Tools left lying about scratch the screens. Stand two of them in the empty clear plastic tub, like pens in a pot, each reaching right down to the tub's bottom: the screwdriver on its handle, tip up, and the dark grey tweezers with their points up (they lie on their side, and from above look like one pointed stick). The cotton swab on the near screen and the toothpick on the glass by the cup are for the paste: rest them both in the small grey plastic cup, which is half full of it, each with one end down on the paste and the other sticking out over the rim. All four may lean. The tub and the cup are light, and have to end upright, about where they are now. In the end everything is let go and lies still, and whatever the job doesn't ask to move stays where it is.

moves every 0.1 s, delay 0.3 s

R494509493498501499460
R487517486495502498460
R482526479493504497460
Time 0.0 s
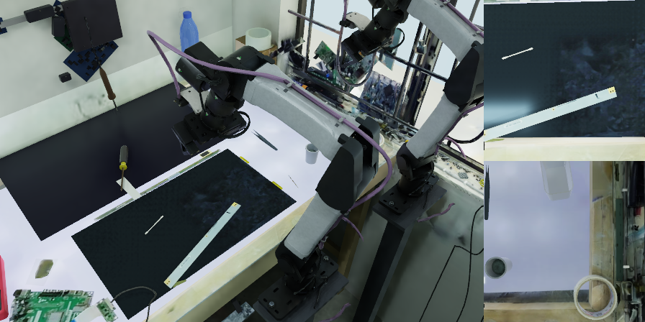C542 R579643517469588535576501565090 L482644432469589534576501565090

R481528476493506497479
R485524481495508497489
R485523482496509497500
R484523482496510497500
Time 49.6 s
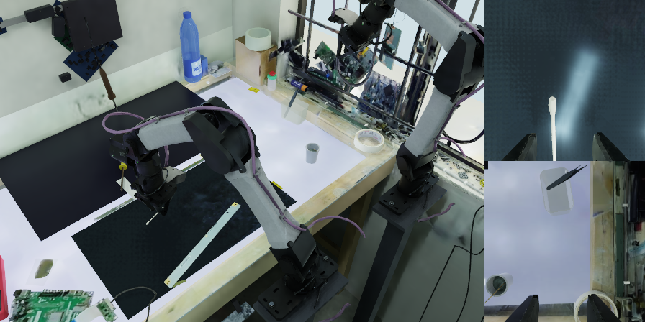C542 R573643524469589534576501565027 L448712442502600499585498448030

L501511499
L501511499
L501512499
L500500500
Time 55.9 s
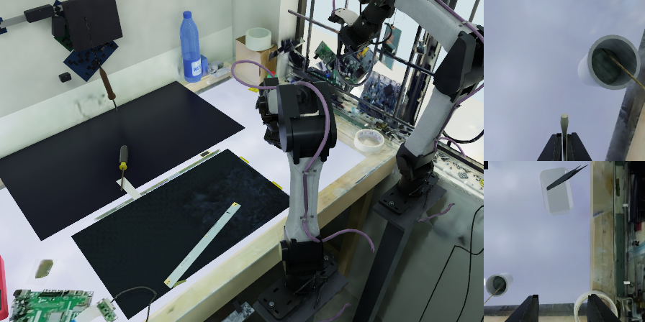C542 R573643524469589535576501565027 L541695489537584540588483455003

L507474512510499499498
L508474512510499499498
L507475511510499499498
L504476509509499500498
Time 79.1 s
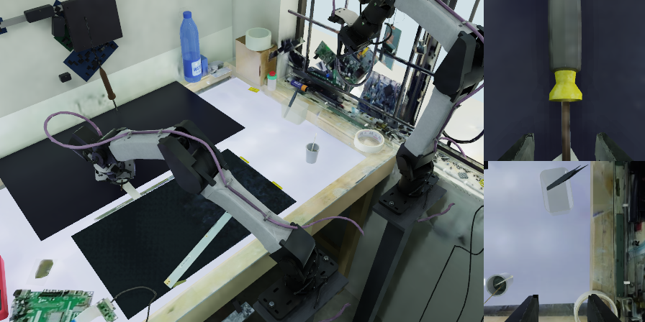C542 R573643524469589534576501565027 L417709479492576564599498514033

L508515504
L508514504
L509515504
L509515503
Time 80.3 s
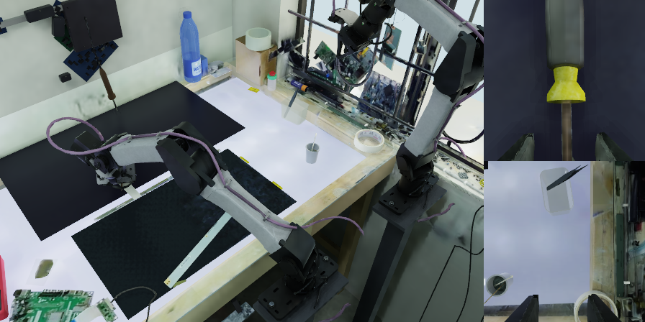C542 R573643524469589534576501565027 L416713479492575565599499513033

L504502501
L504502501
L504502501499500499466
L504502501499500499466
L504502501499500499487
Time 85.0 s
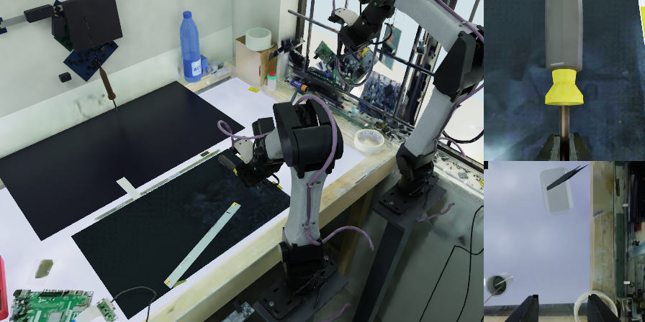C542 R573643524469589534576501565027 L505710472463580547579500562005

L494488501504496505496
L494489501504497505496
L494489501504497505496
L494489501504497505496
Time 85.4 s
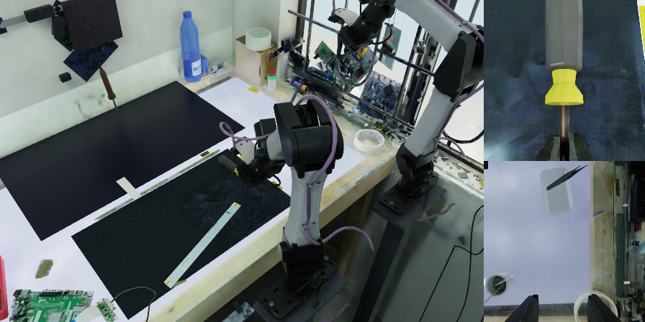C542 R573643524469589534576501565027 L505710472462579548578499563005

L494489501504497505496
L495489500503497505496
L495489500503497505496
L495490500503497505496
L495490500503497505496
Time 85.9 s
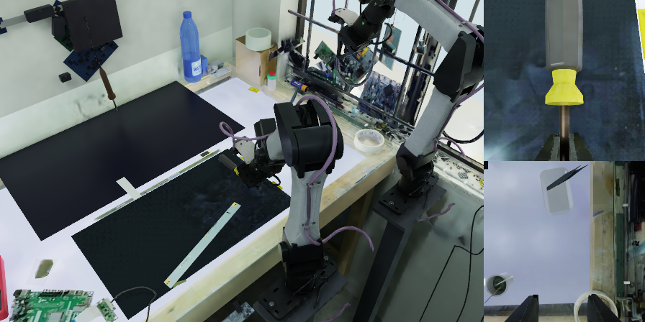C542 R573643524469589534576501565027 L505710472462579548578499563005

L495490500503497505496
L495489500503497505496
L495489500503497505496
L495490500503497504496
L496490500503497504496
L496490500503497503496
L496490500503498503496
L496491500503498503496
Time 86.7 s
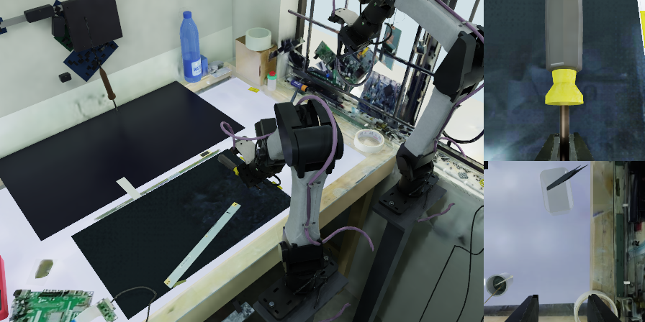C542 R573643524469589534576501565027 L505710472461579548577500563005

L496491500503498503496
L496491500503498503496
L496491500503498503496
L496491500503498503496
L497492501503498503496
L498494501502499502496
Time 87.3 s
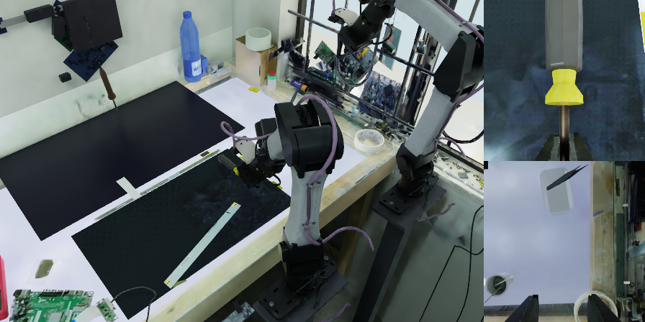C542 R573643524469589534576501565027 L505709472460578548577500564005

L498500500501499502496
L497504499
L497504499
L497506500500499501496
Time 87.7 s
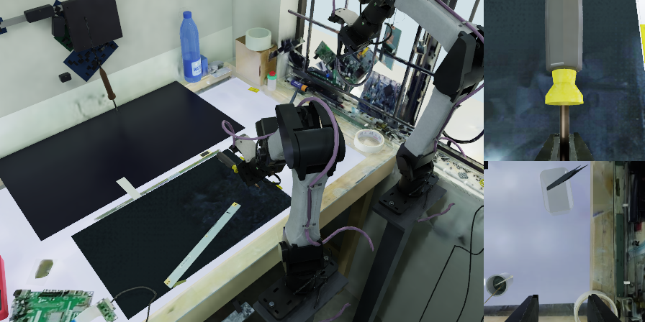C542 R573643524469589534576501565027 L504707472458576549576500565005

L497508500
L496510499500498502496
L496513498
L497514497
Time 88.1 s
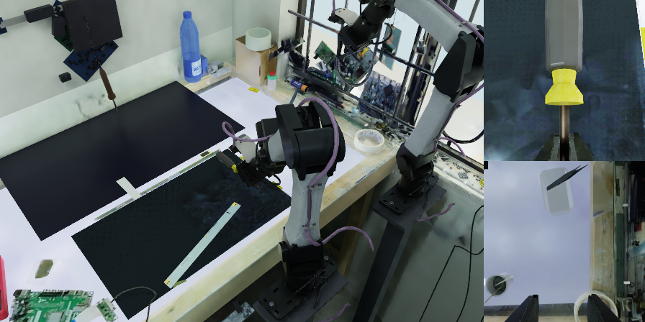C542 R573643524469589534576501565027 L504707473457575550576500565005

L498514498
L498513499
L498513499
L498512499
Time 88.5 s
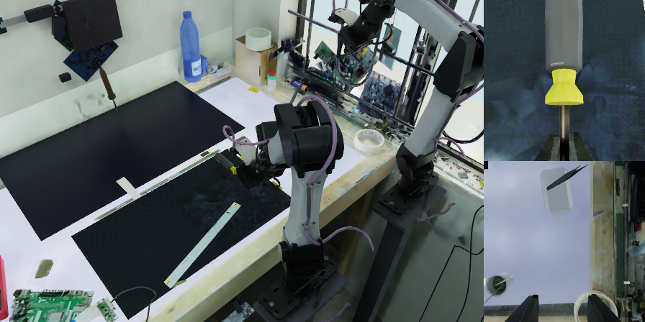C542 R573643524469589534576501565027 L503709472455574550575500566005

L499513499
L499513499
L499514498
L499514498
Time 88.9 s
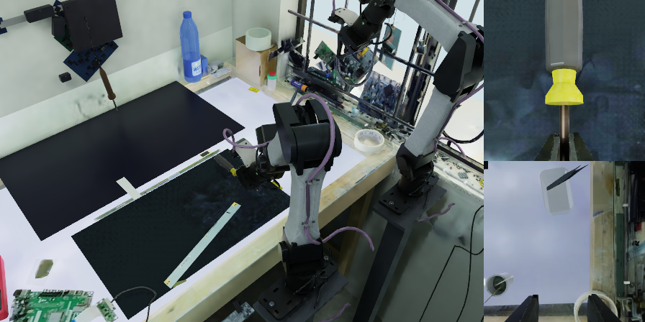C542 R573643524469589534576501565027 L503711473455574551575500566005

L499513498
L499511498
L499511496
L500511495497500499496
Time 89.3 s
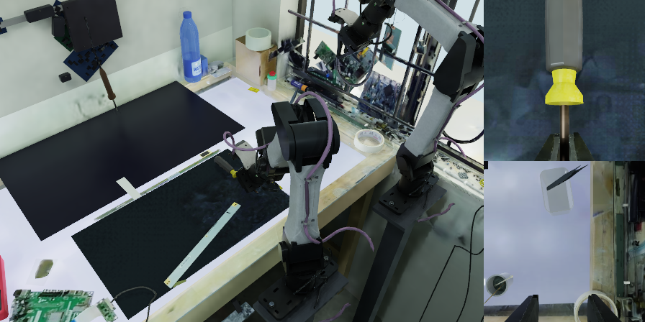C542 R573643524469589534576501565027 L503713473455573551575500566005

L500511495497500499496
L500511495496500499496
L501511495496500499496
L501511495496500499496
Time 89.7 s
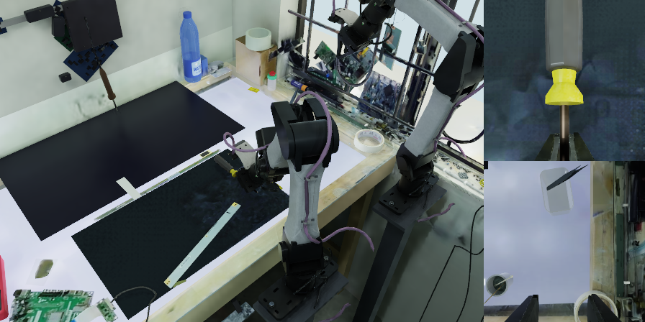C542 R573643524469589534576501565027 L502713473455572552575500566005

L500511495496500499496
L500511495496500499496
L500511495496500499496
L500511495496500499496
L500511495496500499496
L500500500500500500496
L500500500
hold
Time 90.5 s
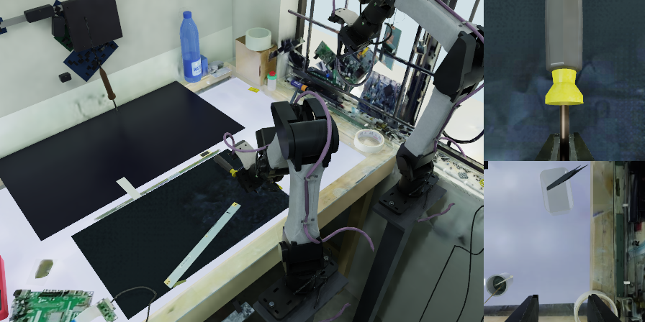C542 R573643524469589534576501565027 L502713474454572552575499566005

hold
L501500499500500500530
L501500499500500500530
L501500499500500500521
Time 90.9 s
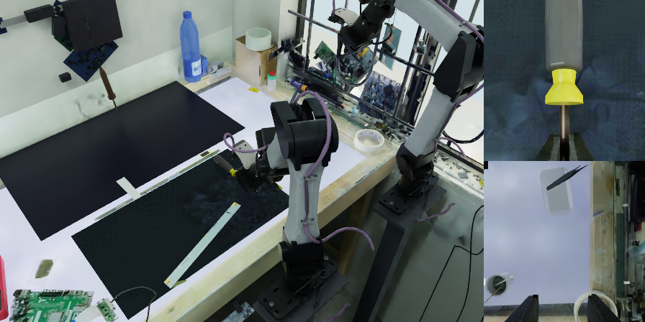C542 R573643524469589534576501565027 L502713474454572552575499566005

L500500499
hold
hold
hold
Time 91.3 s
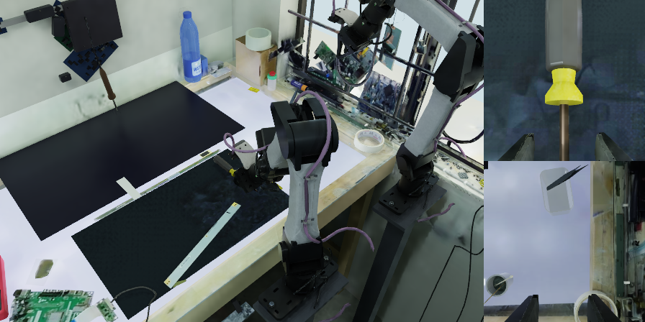C542 R573643524469589534576501565027 L502713474454572552575499566033

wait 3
L501488499
L502475499
L504457497500501499500
L505442498502501499500
L506434495502502498500
L507435488500503496500
L504442478496504494500
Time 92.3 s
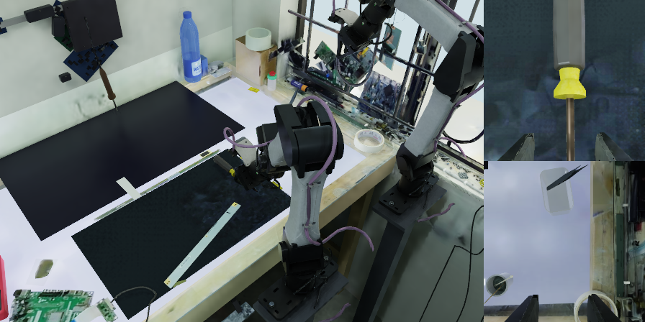C542 R573643524469589534576501565027 L502706472454572552575500566033

L500447471493504493500
L491453463489504493500
L487457459487505493500
L484460455486505493500
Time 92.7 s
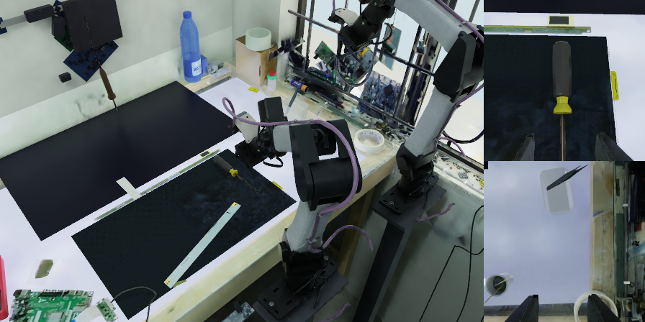C542 R573643524469589534576501565027 L503684470456569557575495565033

L484463453485506493500
L486464451486506493500
L488464451487507492500
L491463451488507492500
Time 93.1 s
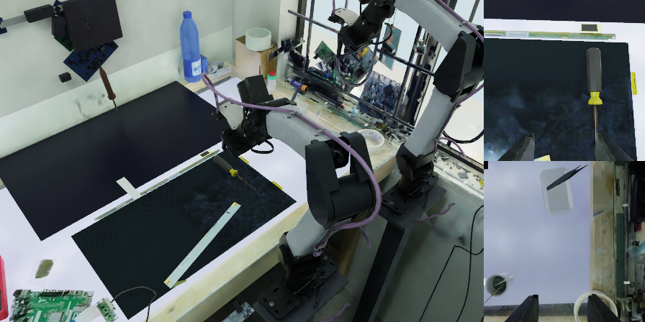C542 R573643524469589534576501565027 L494669459458576550574496568033

L493461452489508492500
L494461454489508492500
L495462456489508491500
L504477471492508492500
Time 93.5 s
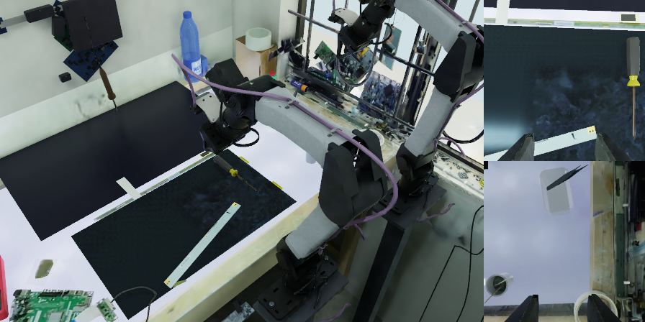C542 R573643524469589534576501565027 L484655444460582540572501570033

L512490485495508493500
L517502495497508494500
L513500500499506496500
L509497502501505497500
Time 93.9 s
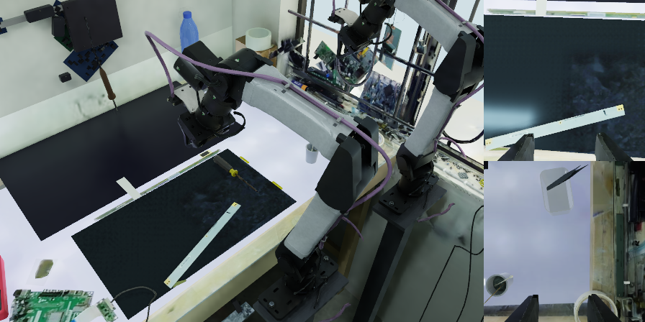C542 R573643524469589534576501565027 L478644432463587533572504569033

L507497502502504498500
L506496503502503498500
L506496503502503499500
L506496503502503499500
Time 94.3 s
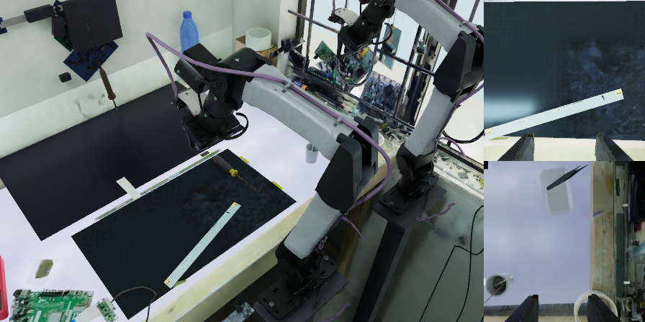C542 R573643524469589534576501565027 L480645431467589532574503567033

L505496502502503499500
L505496502502502499500
L505496502502502499500
L505496503502503499500
L505496502502502499500
L505496502502502499500
L505496502502502499500
L505496502502502499500
L505496502502502499500
L505496502502502499500
L504496502
L502495501
L501495501
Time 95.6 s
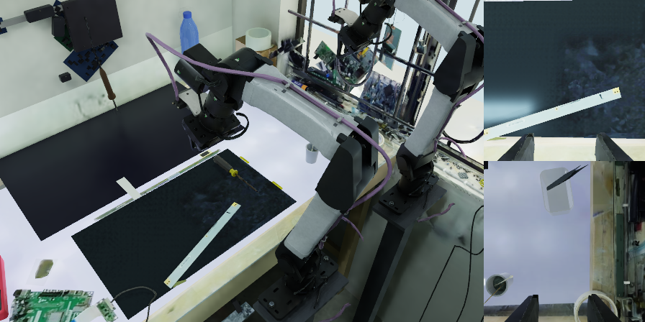C542 R573643524469589534576501565027 L481645431469589533575502566033

L501495501
L501495501
L500495501
R490506494499500499507 L500495501
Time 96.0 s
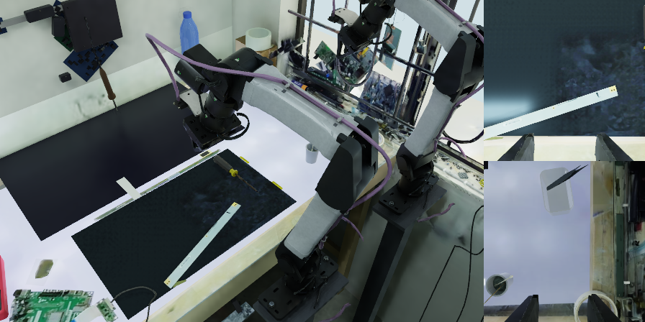C542 R573643524469589534576501565027 L482645431470589533576501565033

R479512488498500499507 L500495501
R470518483497500498500 L500495501
R467520482497501498500 L500495501
R470519487498503499500 L500496501
R470521489498505499500 L501497500
R468524489499505498500
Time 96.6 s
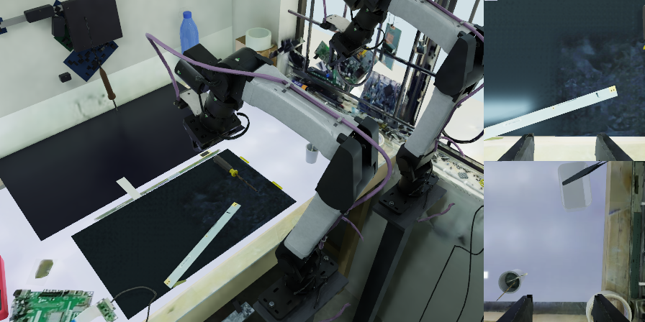C542 R567646519468590531573502568033 L482645432470589534576501565033

R466525487499505498500
R466525487499505498500
R467525488499506498500
R467526488499506498500
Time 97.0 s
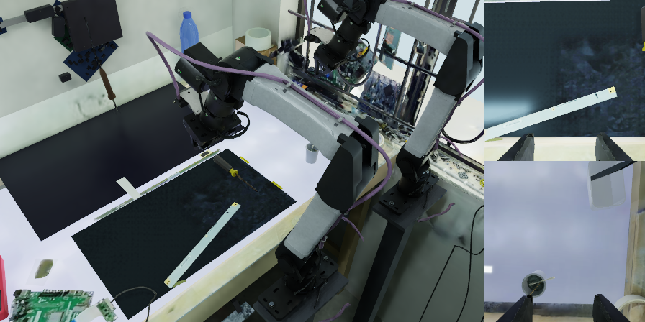C542 R556652512470591528572503569033 L482644432470589534576501565033

R467527487500505499500
R467527486500505499500
R467526485500505499500
R467526484500505499500
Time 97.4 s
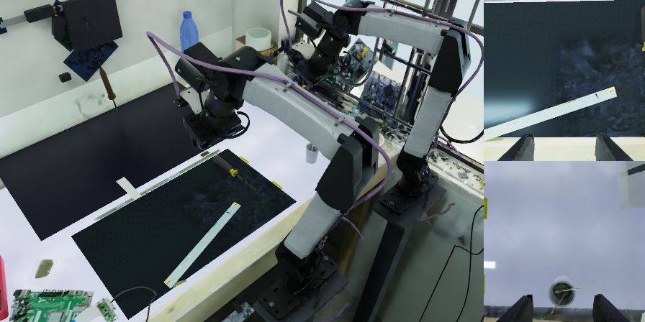C542 R545660506472592526572503569033 L482644432470589534576501565033

R467527484500505498500
R468527483500505498500
R468526483501505499500
R467522482501505500500
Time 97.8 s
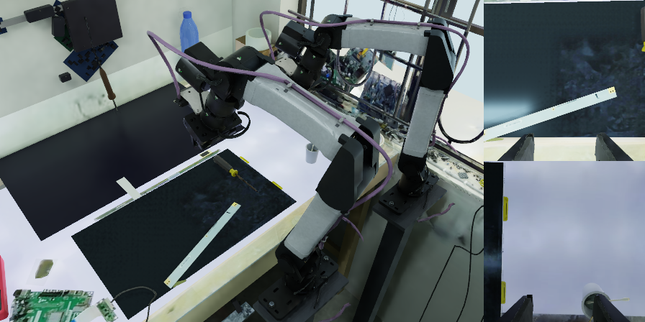C542 R535667499473593524573503569033 L482644432469589534576501565033

R466519482502504501500
R464519482502504501500
R464519482502504501500
R465520481502504501500
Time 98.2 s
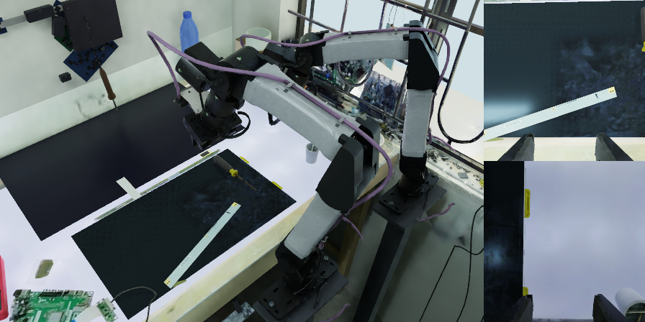C542 R526677491476595522573502568033 L482644432469589534576501565033

R466521481502504501500
R467522481502504501500
R470522483502504501500
R478516489502504501500
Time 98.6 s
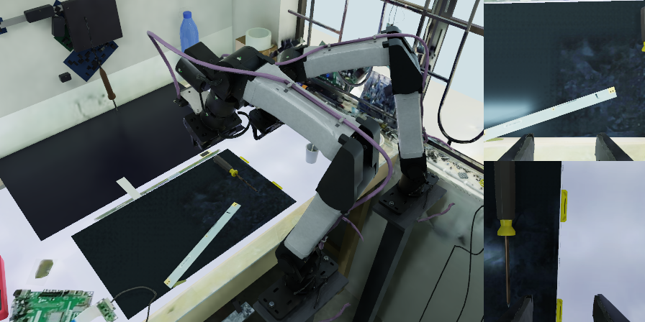C542 R515683483477595522573503568033 L482644432469589534576501565033

R483516493502504501500
R487516496503504501500
R487517496503503501500
R489518496503502500500
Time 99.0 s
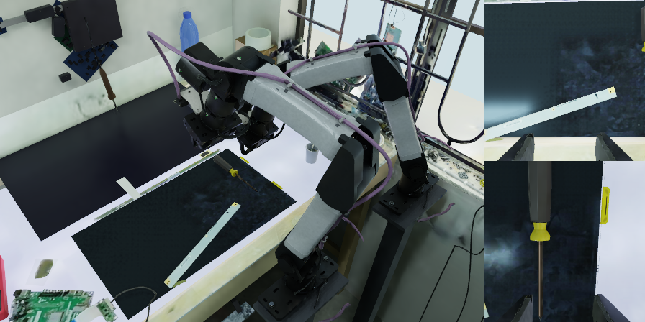C542 R507690477477595521574503567033 L482644432469589534576501565033

R491516497502502500500
R493514498502502499500
R494513499502502499500
R494513498503501499500
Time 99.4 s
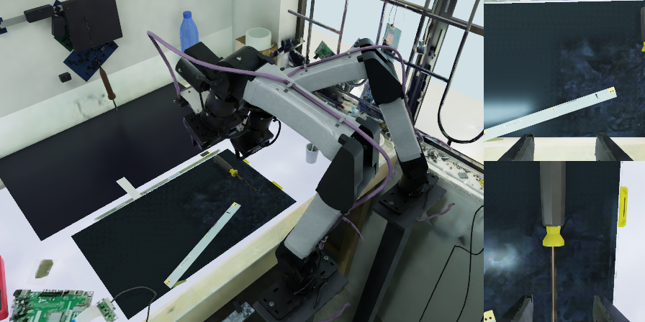C542 R504694475476595522575504566033 L482644432469589534576501565033

R494513498503501499500
R494512498503501499500
R496510500502502499500
R497508501502502499500
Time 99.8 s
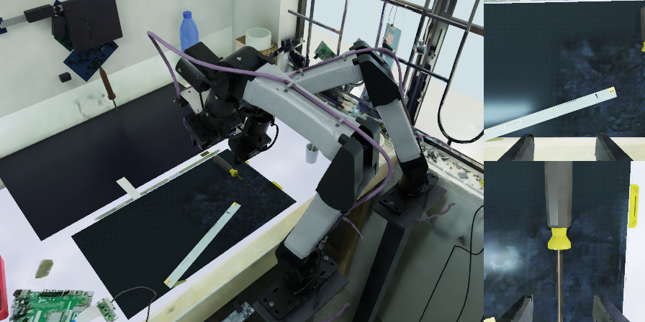C542 R502697474476595522575504566033 L482644432469589534576501565033

R497505502503502499500
R498505502
R498505502
R498505502
